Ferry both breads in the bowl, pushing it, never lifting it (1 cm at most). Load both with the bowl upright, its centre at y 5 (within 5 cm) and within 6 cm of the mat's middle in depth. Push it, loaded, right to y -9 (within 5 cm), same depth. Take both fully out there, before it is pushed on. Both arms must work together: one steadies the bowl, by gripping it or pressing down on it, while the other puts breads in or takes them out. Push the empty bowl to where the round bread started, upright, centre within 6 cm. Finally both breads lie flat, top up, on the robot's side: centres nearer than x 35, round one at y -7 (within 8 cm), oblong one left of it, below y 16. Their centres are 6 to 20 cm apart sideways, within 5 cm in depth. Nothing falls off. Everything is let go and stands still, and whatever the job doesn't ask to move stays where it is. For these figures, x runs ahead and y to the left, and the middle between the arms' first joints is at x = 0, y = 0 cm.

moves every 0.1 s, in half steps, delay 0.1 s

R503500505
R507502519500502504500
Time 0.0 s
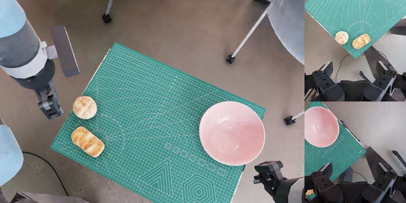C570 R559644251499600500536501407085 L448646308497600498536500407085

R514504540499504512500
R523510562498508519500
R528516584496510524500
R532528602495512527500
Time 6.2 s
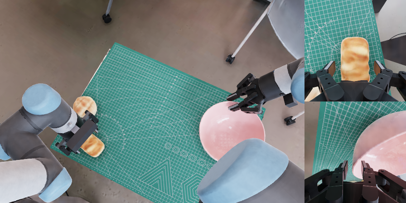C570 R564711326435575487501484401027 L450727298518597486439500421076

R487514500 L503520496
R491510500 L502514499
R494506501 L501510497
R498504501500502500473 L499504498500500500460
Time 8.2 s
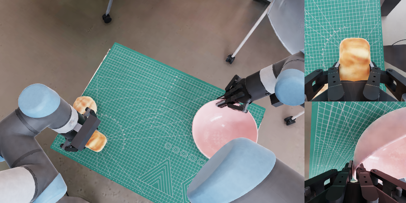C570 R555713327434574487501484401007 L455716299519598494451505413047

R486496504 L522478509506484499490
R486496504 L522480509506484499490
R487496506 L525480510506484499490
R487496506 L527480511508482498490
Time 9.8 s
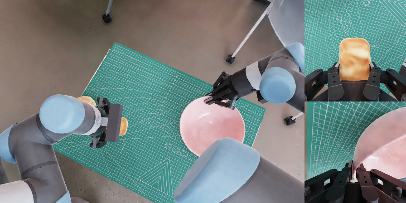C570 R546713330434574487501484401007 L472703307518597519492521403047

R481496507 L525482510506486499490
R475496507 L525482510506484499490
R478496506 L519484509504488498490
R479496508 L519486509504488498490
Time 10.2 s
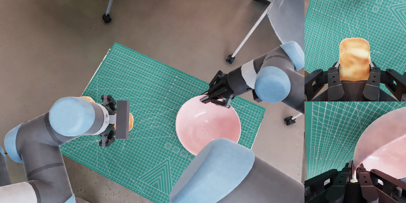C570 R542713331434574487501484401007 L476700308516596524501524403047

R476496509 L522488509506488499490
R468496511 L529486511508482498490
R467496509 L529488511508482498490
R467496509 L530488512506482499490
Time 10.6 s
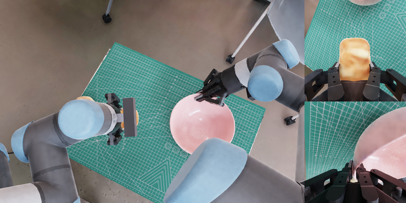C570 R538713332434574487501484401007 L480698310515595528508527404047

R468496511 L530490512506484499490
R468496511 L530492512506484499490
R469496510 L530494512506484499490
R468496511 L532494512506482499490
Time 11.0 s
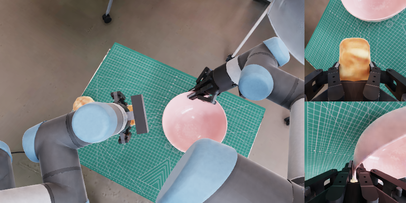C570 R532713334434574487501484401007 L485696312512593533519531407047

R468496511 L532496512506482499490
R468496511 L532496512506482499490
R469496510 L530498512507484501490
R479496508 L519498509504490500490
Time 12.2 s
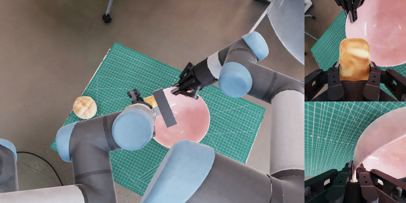C570 R520713337435575487501484401007 L497696316504590543540538417047

R486498504 L504500503
R489498505 L503498501
R493500503
R495500503
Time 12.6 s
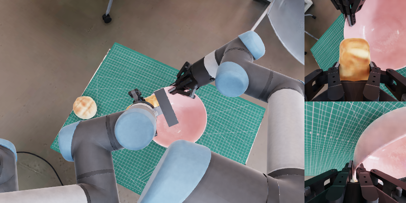C570 R518713338435575487501484401007 L497696316503590544541539417047

R495500503
R493500503
R493500503
R493500503
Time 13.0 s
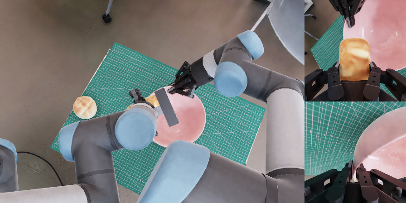C570 R517713338435575487501484401007 L498696316503590544541539417047

R495500503
R495500503
R495500503
R495500503
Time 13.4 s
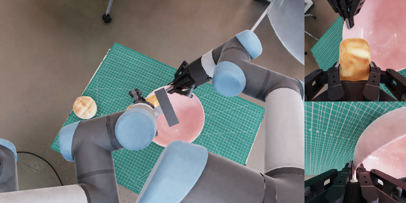C570 R516713338435575487501484401007 L498695316503590544541539417047

R495500503
R493500503
R493500503
R493500503
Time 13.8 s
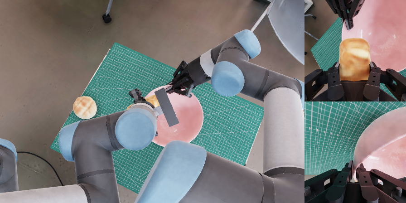C570 R515713339435575487501484401007 L498695316503590544541539417047

R495500503
R495502503
R495502503
R495502503
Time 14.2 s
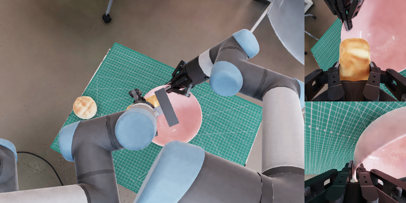C570 R514713339435575487501484401007 L498695316503590544541539417047

R495504503
R495504503
R496506502
R496506502
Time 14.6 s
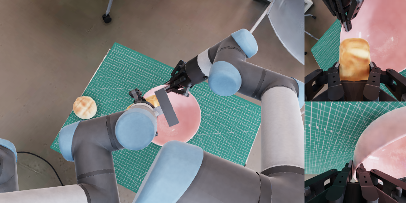C570 R513713339435575488501484401007 L498695316503590544541539417047

R498506501
R498504501
R498504501
R498504501
hold
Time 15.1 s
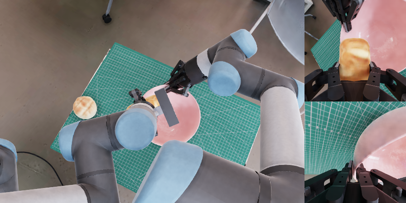C570 R513713339435575488501484401007 L498695316503590544541539417047

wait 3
L508506498
L515512495
L523518493
L525520493
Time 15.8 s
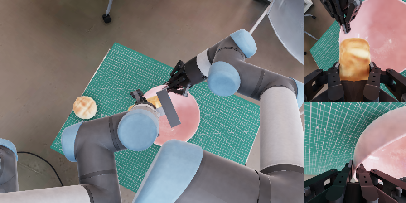C570 R513713339435575487501484401007 L499697316503590544541539417047

L525520493
L525520493
L525522493
L526524494
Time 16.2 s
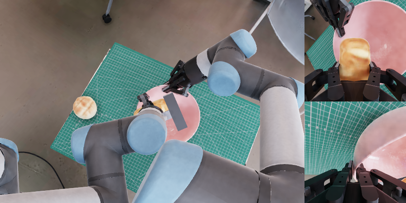C570 R513713339435575488501484401007 L504700315503590544541539417047

L524526495
L522526496
L520528500
L518528500
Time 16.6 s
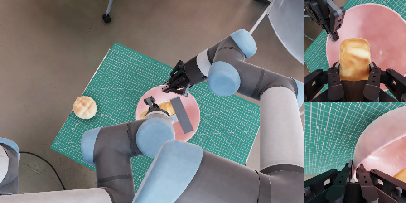C570 R513713339435575488501484401007 L507704314503590544541539417047

L517530503
L515530504
L512530507
L509530509
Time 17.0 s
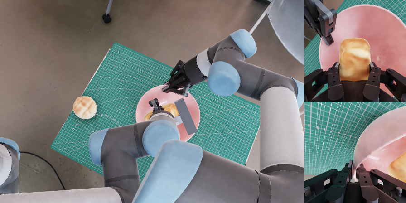C570 R513713339435575488501484401007 L510709315503590544541539417047

L507532510
L505532511
L503532512
L502532514
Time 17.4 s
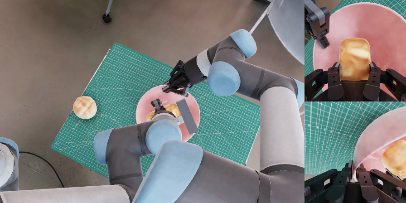C570 R513713339435575488501484401007 L512714317503590544541539417047

L501532515
L501532515
L500532513
L500532513
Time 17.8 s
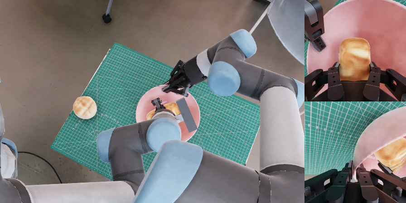C570 R513713339435575488501484401007 L512719319503590544541539417047

L499528512
L500524509
L501516506
L500514504
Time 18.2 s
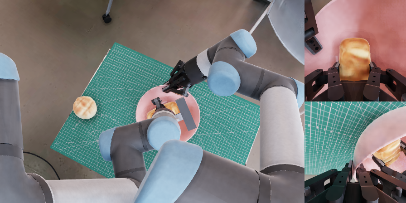C570 R513713339435575488501484401007 L512724321503590544541539417046

L499508503500500500529
L498508501500500500529
L498504501500500500529
L497504499500500500521
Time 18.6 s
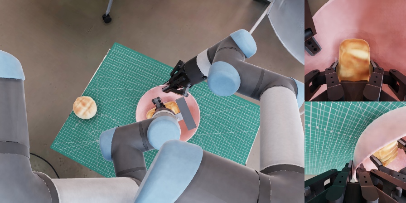C570 R513713339435575488501484401007 L512724322504590544541539417061

L497488493500500500509
L497472484
L487438473499502503500
L476414467497504504500
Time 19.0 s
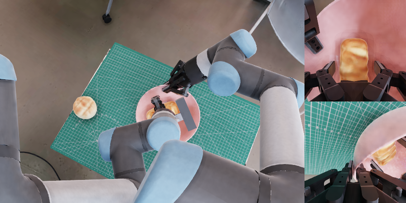C570 R513713339435575488501484401007 L512721320504590544541539417076

L451402476492510511500
L435406489488516517500
L420414500483522521500
L419416502485522520500
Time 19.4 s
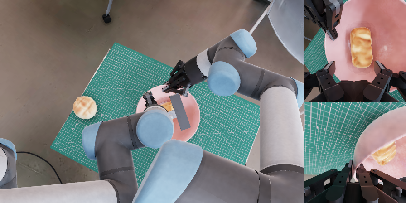C570 R513713339435575488501484401007 L503705317499592539532537413076

L435438504487516515509
L455454503492512511509
L478480501495506504508
L492490502
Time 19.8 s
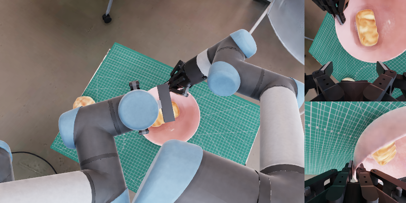C570 R513713339435575488501484401007 L492694317495594533520533408085

hold
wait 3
L494504501499502503500
L477516508496506511500
L454534519494514520500
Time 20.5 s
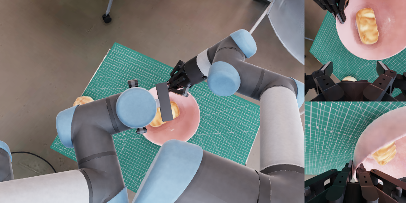C570 R513713339435575488501484401007 L491693318494594532518533407085

L429552527489522529500
L410562529486528535500
L396566529480530538500
L389568523477530540500
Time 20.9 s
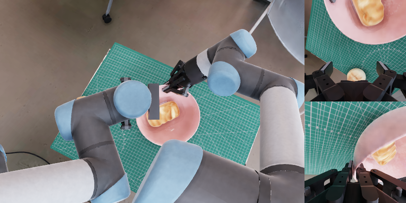C570 R513713339435575488501484401007 L478702322481594528499528404085

L387566518473530537500
L392560511474528534500
L403550506475524527500
L423538501479518521500
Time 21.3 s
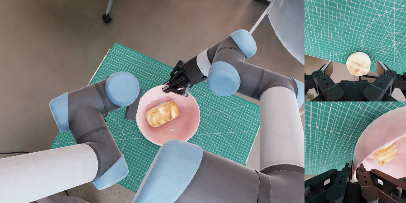C570 R513713339435575488501484401007 L459713326465592518477510403085

L449524500484512514500
L477512498493506508500
L492504497
hold
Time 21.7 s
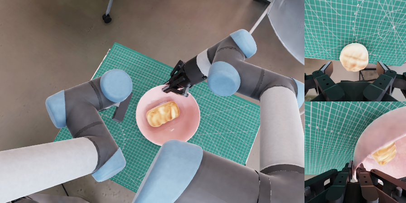C570 R513713339435575488501484401007 L451717326459590513470500405085

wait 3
L493508503
L487514506
L484522508
L486524507
L487528506
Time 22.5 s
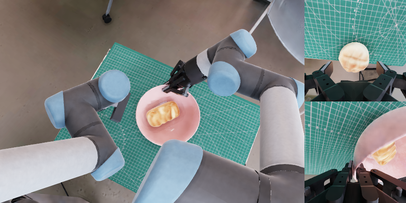C570 R513713339435575488501484401007 L449720327458590513470500405085

L486528504
L486528504
L486526504
L486526504
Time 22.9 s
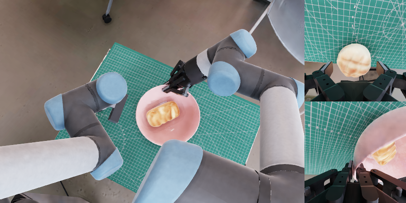C570 R513713339435575488501484401007 L447725327458590513470500405085

L486526504
L488522503
L491518504
L495512503
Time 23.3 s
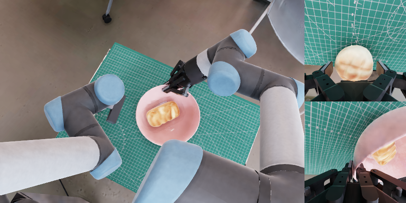C570 R513713339435575488501484401007 L445729328458590513470500405085

L495510503
L498504501500500500460
L498500501500500500460
L502496499500500500460
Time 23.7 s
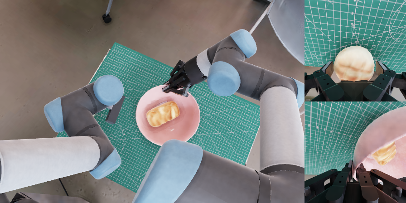C570 R513713339435575488501484401007 L444730328458590513470500405075

L502494499500500500460
L512478497500500500460
L520460495500500500460
L542426491497508493460
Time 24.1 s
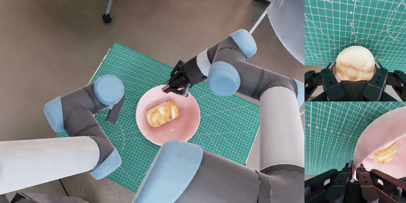C570 R513713339435575488501484401007 L445728328458590513470499405065

L558404486491518486490
L578396479487526482490
L590404475484528481490
L602414472484530481490
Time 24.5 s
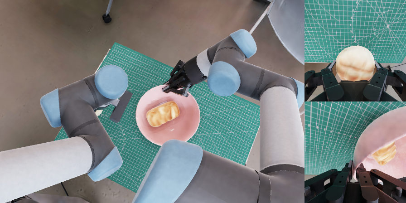C570 R513713339435575488501484401007 L455712325466593512459496409065

L606420472484530481490
L609424469484530481490
L607426470484530481490
L586440475488524484490
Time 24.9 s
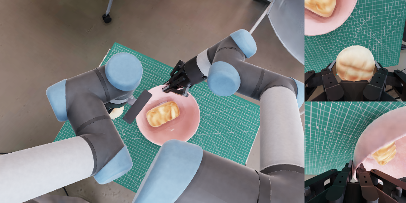C570 R513713339435575488501484401007 L474698319478597507442493418065

L565454483492518488490
L533476491495508494490
L515488495
L502496499
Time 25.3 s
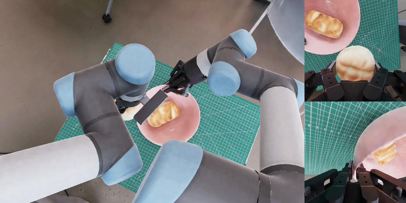C570 R513713339435575488501484401007 L484691316485599504434493425065

hold
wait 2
L521508497498504496490
L563536488490516489490
L616572474482532480490
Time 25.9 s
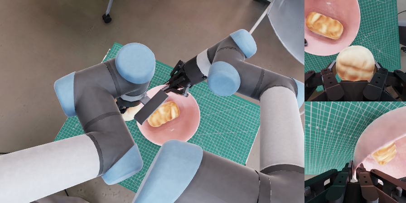C570 R513713339435575488501484401007 L488693316488599502432493427065

L652602462474544473490
L659610452475548470490
L636600451477544471490
L591570464486532480490
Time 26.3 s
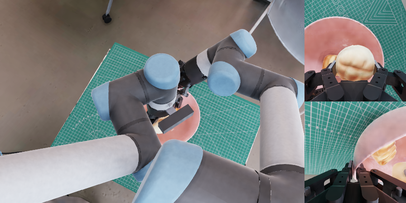C570 R513713339435575488501484401007 L511709309502599490415497447065

L542534482493516490490
L511510495
hold
hold
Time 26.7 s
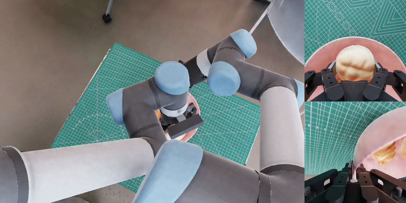C570 R513713339435575488501484401007 L519715306508599485410500456065

hold
L500510500
L500520500
L499528498
L499528498
L499528498
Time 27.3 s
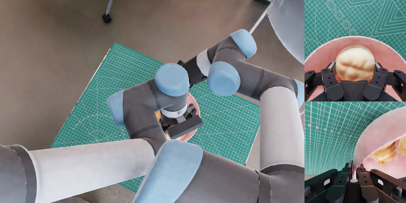C570 R513713339435575488501484401007 L520718306508599485410501456065

L499528498
L497524499
L497520499
L499514498
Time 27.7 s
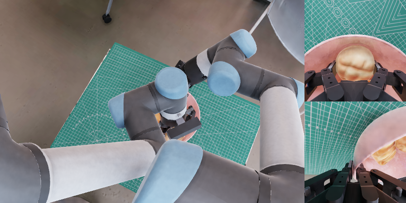C570 R513713339435575488501484401007 L520722306508599485410501456065

L499512498
L497508499498500501520
L497506499498500501520
L497504499498500501520
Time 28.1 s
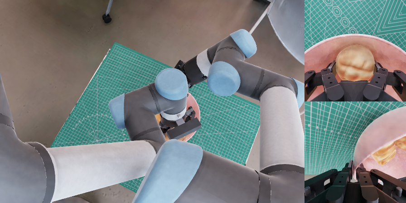C570 R513713339435575488501484401007 L520724306508598484410500456069

L500502500501500502513
L500482500
L500460500
L494428501496502497500
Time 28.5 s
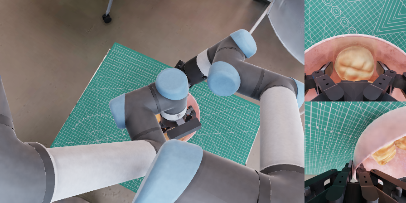C570 R513713339435575488501484401007 L519722306507599484410500456085

L487410501492504493500
L477406502482508484500
L468416502473512480500
L466434503472514478500
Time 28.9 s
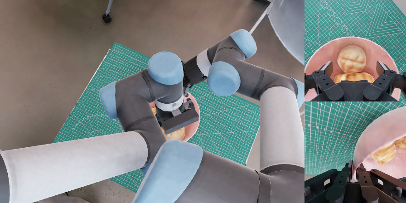C570 R513713339435575488501484401007 L516708306512597477409501459085

L468444502475512481500
L481468502486508489500
L492484502493502494500
L501496502
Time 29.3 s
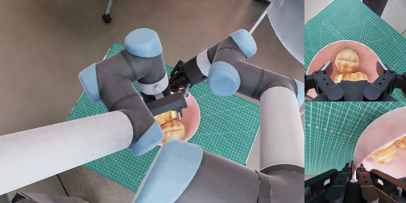C570 R513713339435575488501484401007 L512700306519591463406505465085

hold
hold
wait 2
L494500505500502500500
L476504514495506498500
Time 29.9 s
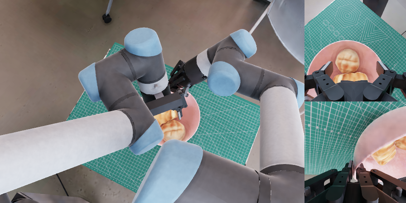C570 R513713339435575488501484401007 L511700306520591463407506465085

L452510525487510495500
L431516532478514491500
L419518536474514486500
L417514535474512481500
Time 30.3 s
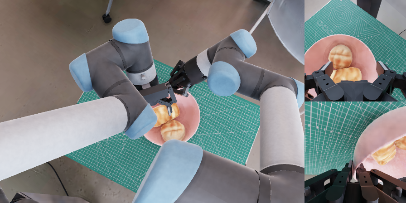C570 R513713339435575488501484401007 L502701311520586453405506470085

L424510531477508480500
L439506524482506480500
L461504516487502486500
L484504508495500494500
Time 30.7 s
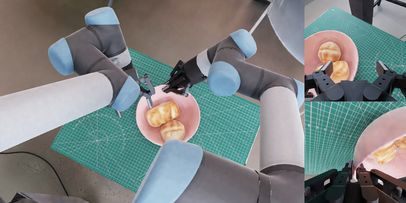C570 R513713339435575488501484401007 L490702316528576441405514474085

L496504502
hold
hold
hold
